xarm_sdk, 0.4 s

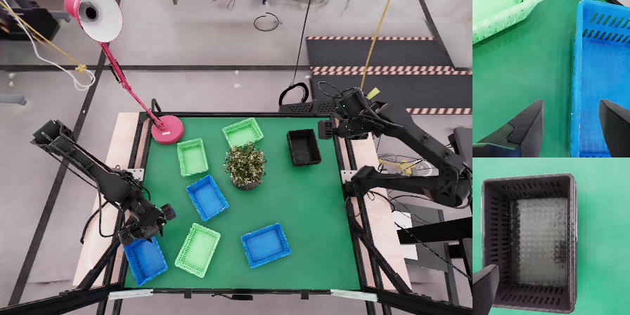R 160 -325 191, 31 23 -92, 10 -97 -21, 78. L -196 298 101, -54 -17 -82, -56 80 21, 32. Camera -251 7 922, 40 2 -92, 1 -100 -1
right.set_servo_cartesian([160.0, -325.3, 190.6, -167.1, -18.9, 1.8])
right.set_gripper_position(841)
left.set_servo_cartesian([-196.2, 298.3, 100.9, 165.9, -31.8, -137.3])
left.set_gripper_position(342)

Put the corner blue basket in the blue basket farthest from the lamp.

right.set_servo_cartesian([159.9, -325.3, 190.6, -167.1, -18.9, 1.8])
right.set_gripper_position(850)
left.set_servo_cartesian([-203.9, 298.9, 96.1, 165.6, -29.5, -139.9])
left.set_gripper_position(337)
